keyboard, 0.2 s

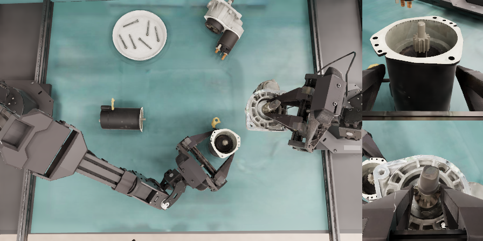R 205 578 141, -75 61 25, 30 -2 95, 24. L 119 723 78, 75 14 64, 65 0 -76, 70. Camera 799, 2 98 19, 100 -2 0

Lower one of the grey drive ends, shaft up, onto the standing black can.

R> d2 r3 s10 q4 x24 L> x41
